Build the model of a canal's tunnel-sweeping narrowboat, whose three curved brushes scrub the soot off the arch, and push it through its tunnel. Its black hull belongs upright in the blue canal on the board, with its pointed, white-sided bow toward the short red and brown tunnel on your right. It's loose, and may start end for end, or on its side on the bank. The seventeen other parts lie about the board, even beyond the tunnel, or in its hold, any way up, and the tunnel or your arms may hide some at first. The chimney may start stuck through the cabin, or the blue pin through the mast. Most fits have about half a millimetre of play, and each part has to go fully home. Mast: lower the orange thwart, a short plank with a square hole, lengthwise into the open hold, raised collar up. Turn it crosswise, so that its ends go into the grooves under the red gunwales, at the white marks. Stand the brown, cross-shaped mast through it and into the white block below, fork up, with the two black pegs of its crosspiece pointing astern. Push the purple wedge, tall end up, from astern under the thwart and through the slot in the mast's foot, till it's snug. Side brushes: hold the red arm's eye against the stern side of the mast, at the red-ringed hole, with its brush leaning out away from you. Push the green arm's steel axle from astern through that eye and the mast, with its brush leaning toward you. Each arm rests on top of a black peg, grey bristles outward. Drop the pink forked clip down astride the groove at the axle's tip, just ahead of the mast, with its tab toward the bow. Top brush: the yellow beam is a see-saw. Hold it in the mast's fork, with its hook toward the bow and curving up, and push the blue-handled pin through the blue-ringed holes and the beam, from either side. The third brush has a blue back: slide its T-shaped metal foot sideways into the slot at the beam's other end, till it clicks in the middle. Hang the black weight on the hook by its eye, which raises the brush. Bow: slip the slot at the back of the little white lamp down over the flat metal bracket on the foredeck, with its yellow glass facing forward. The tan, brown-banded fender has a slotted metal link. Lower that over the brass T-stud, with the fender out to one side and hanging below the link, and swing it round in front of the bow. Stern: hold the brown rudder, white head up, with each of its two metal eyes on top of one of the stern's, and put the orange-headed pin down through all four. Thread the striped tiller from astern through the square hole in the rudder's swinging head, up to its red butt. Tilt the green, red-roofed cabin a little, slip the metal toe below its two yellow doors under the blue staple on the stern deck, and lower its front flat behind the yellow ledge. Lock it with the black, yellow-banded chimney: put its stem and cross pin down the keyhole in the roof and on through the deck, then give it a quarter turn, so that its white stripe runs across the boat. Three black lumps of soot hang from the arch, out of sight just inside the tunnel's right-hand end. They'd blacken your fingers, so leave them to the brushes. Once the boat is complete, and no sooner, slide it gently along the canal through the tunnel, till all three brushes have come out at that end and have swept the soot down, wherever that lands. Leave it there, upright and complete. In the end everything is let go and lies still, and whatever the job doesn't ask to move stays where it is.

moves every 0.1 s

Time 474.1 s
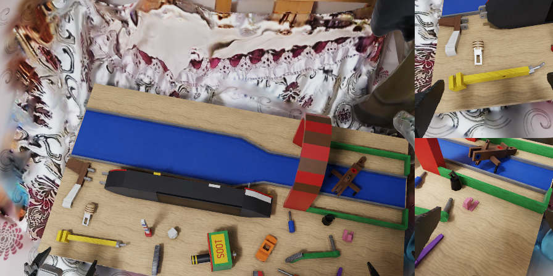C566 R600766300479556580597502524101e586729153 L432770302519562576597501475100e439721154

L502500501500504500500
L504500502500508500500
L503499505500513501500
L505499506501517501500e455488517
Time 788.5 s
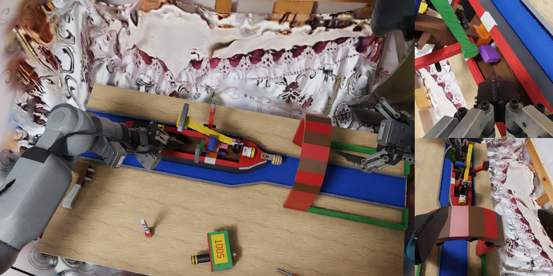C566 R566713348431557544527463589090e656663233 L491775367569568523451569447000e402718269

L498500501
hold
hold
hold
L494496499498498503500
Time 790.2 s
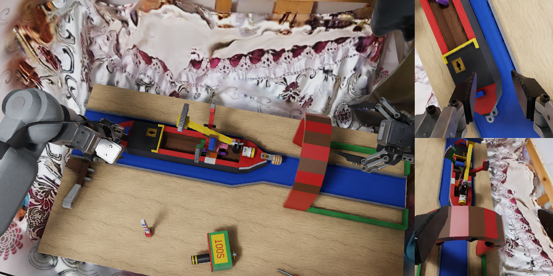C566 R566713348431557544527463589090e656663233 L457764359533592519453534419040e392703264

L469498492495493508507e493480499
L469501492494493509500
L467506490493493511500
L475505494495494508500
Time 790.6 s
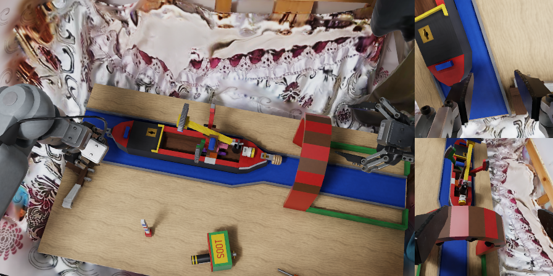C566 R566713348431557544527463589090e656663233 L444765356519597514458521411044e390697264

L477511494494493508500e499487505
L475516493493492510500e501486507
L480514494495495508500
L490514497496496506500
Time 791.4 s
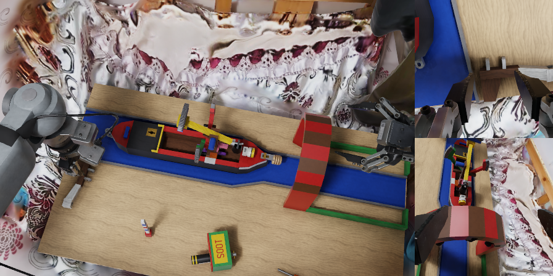C566 R566713348431557544527463589090e656663233 L432776353500600503470503405044e392692269

L498507499498499503500
L500506499
L501506499499499501500e501489505
L500508499e501487506
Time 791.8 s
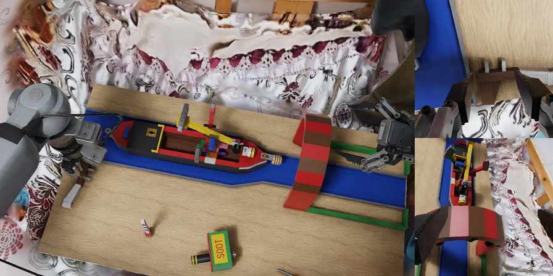C566 R566713348431557544527463589090e656663233 L432778353499600502472501404044e393690271

L497508499499499502500
L498508499499499502500
L500506499
L501503499e502492504
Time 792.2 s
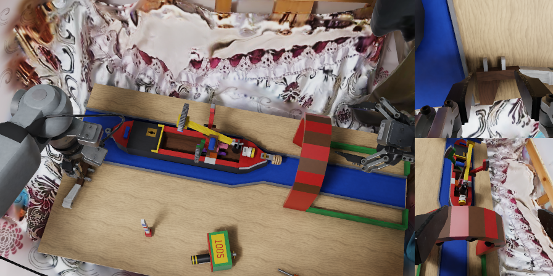C566 R566713348431557544527463589090e656663233 L432780353497600501473500404044e393689272

L501503498e501492504
hold
hold
hold
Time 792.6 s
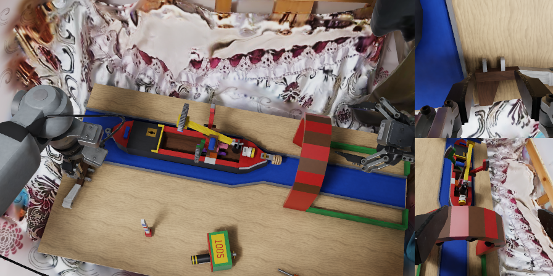C566 R566713348431557544527463589090e656663233 L431780353497600501473500404044e393687273

hold
L501505499
L501509499
L500513498499500500500
L499514498e503496505
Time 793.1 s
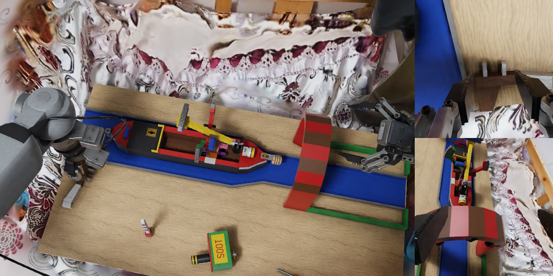C566 R566713348431557544527463589090e656663233 L432784353497600501473500404044e393687273

L499512499e503494505
L497508500
L499504501
L500505500
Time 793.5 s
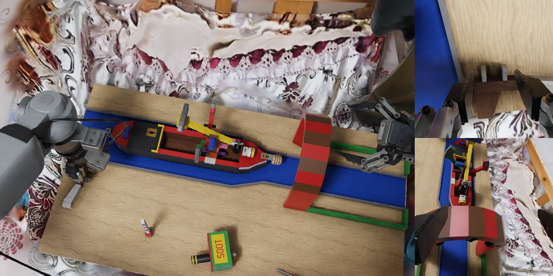C566 R566713348431557544527463589090e656663233 L432786353497600501473500404044e394686274

L500507500
L499508499e502494504
L499507499e502493504
L497503500499500500460
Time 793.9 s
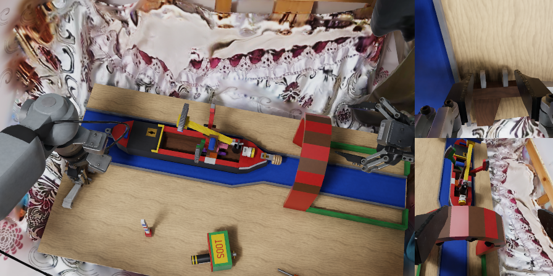C566 R566713348431557544527463589090e656663233 L432789352497600500473499404038e394685275

L498501501500500500460
L498500501500500500468
L499500501500500500472
L499500501500500500472
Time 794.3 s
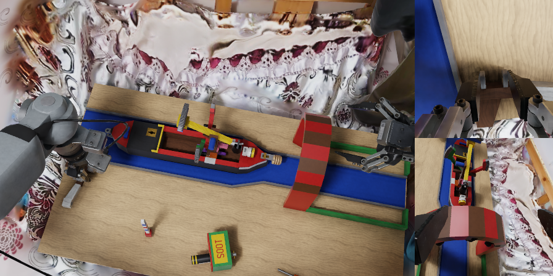C566 R566713348431557544527463589090e656663233 L432789352497600500473499404029e395685275

L499500501500500500472
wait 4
R498500500503497498500 L500492500
R495500500507495496500 L500485501
R491501500510493494500 L503473501502505498490
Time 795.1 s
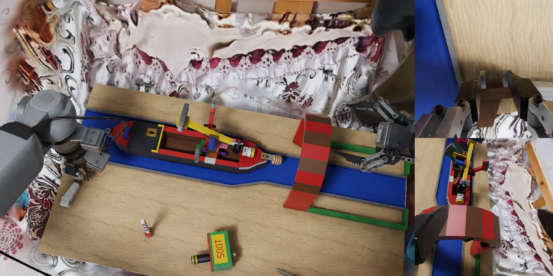C566 R565713348431557545521456587090e656662233 L432786352498600500472499404029e394684275

R487501498512491493500 L505465501504510496490
R490500498508493496500 L504474501503507496490
R490500498507494496488 L510476501503507496490
R489500499510493494488 L517473498504511495490e494486492
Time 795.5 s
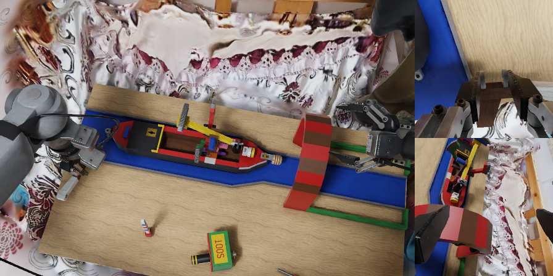C566 R561713348431555546509443582084e655662234 L435775352504600504460505408029e391680271

R487500497509493495491 L517470499505511495490e494485491
R488500497508493496480 L518473498504511496490
R488500498509493495481 L523475496503511496490
R487500498509493495486e500503504 L528472496504511495490
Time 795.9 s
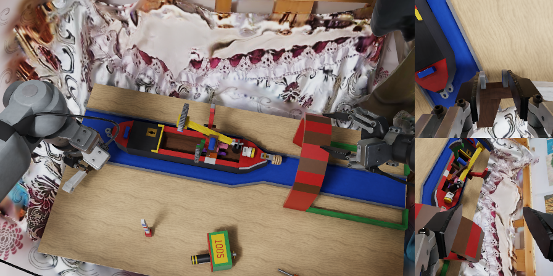C566 R557713347430554547497432574063e655661235 L444765351511599508447513416029e390676269

R490500497505495497500e500504503 L518480498503507496490
R491500498505496497481 L518482498503507497490
R489500499508494495481 L524481496503508497490
R486500497509493495487 L532475496504510495490e501489501
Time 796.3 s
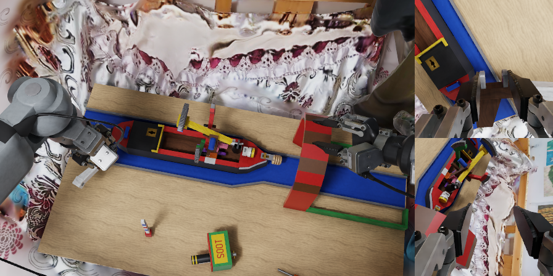C566 R553713347430554547487426566044e655661236 L453757350517598511439519423029e390675268

R490500498506495497500 L522483497503507497490e501488501
R490501497505495497481 L520485497503507498490
R488500498508494495481 L526484495502508497490
R486500497509493495486 L533479495503510496490
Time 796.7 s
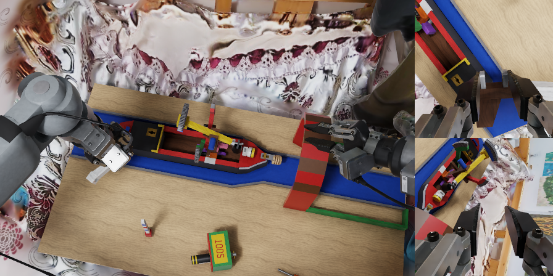C566 R549713346429553548478420556026e654660238 L463751349523597512432525431029e390671269

R489500497505495497500 L523484498503507497490
R490501498505495497500 L523485497503506497490
R488501499508494495500 L529484496503508496490
R486502498509493495500 L536480495503510496490
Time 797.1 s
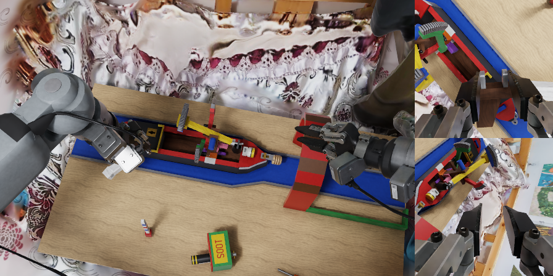C566 R545713346429552548470416546024e654659240 L473745348529595513426530440029e392670271

R490501498506495497500e499502505 L523486497502506497490
R491501499505495497500e499503506 L523486497503506497490e505490505
R489501499507494496500 L529485496503508497490e506490507
R486502499509493495500 L534483494504510497490
